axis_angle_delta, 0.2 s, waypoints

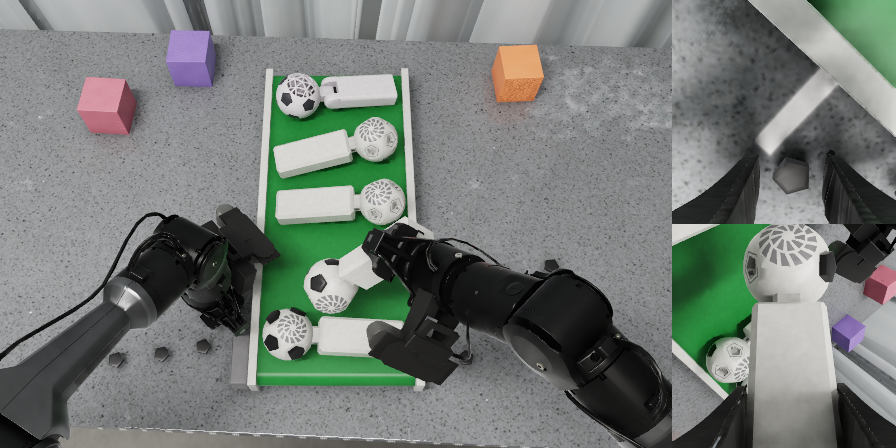R 259 -45 223, 54 47 -70, 15 77 62, 44. L 266 173 17, 2 -3 -100, -73 -68 0, 37. Camera -1 0 850, 42 2 -91, 3 -100 -1

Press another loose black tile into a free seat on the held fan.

right position: 0.0 0.0 0.0; gripper: 0.0
left position: -0.1 0.1 0.2; rotation: 0.47 0.86 0.20 0.7; gripper: 3.7
